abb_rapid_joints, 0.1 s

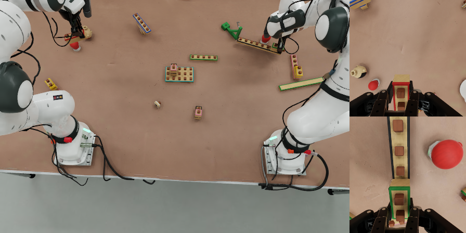R joints 11 20 -9 -126 -16 139 -56, 529 -551 69, -8 -24 -97, 95 -32 0, 32. L joints 17 -29 -25 -141 -12 115 76, 400 462 300, 0 0 -100, -97 -25 0, 32. Camera -307 -3 1138, 36 2 -93, 5 -100 -1
T_ROB_R: MoveAbsJ [10.9,20.4,-9.3,-125.5,-16.2,138.7,-56.3], vmax, fine, tool0;
T_ROB_R: g_MoveTo 32.0;
T_ROB_L: MoveAbsJ [16.8,-28.9,-24.6,-141.3,-12.0,114.6,76.2], vmax, fine, tool0;
T_ROB_L: g_MoveTo 31.8;

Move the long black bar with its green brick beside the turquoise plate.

T_ROB_R: MoveAbsJ [13.3,14.1,-3.5,-128.5,-15.3,137.5,-67.8], vmax, fine, tool0;
T_ROB_R: g_MoveTo 0.0;
T_ROB_L: g_MoveTo 0.4;
